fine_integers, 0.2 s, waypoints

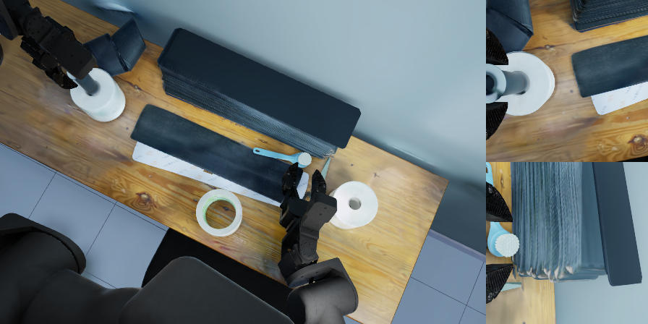R 392 -44 68, 81 23 -54, 14 -97 -20, 45. L 342 492 204, -1 -9 -100, -98 19 0, 40. Camera 161 6 1133, 17 9 -98, 44 -90 0
39163,-4408,6824,-25575,-429,-13590,4533,34228,49166,20449,19557,-23744,900,4002

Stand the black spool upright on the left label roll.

39845,-4119,5948,-25635,-221,-13645,4628,34237,49198,20466,19546,-23754,889,5830
